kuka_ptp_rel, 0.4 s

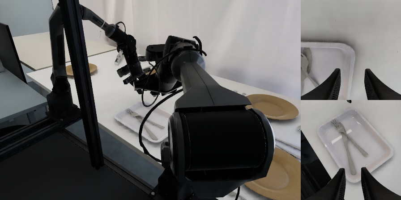R joints 44 40 -34 15 51 -16, 113 -129 222, 38 55 -75, 82 -57 0, 20. L joints -25 98 -56 -31 45 -95, 288 114 82, 7 -33 -94, 100 5 6, 32. Camera -320 -487 510, 65 58 -49, 67 -74 0

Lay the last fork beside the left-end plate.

L: PTP_REL {A1 -11.29, A2 -3.58, A3 5.01, A4 -3.95, A5 -2.01, A6 -9.41}
L: GRIP(31.5)
